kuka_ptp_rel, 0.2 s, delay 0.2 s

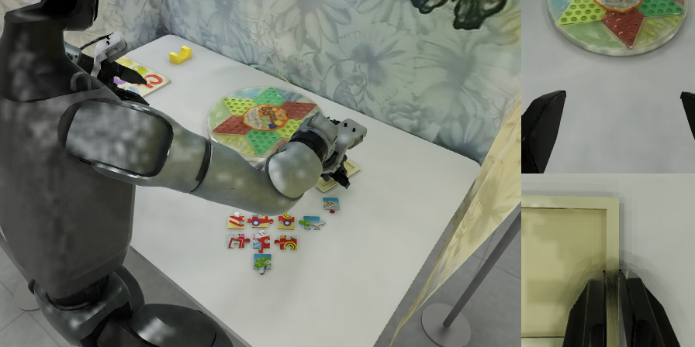R joints -58 -37 27 32 79 48 -34, 388 -206 14, 54 -12 -83, -21 -98 0, 8. L joints -3 39 34 -51 -17 75 -57, 233 187 127, 65 -48 -58, -59 -81 1, 81. Camera -156 -451 579, 55 46 -70, 64 -77 0

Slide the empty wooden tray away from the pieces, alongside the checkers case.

R: PTP_REL {A1 -0.35, A2 0.82, A3 0.02, A4 0.16, A5 0.07, A6 -0.13, A7 -0.88}
R: GRIP(0.0)
L: GRIP(81.7)
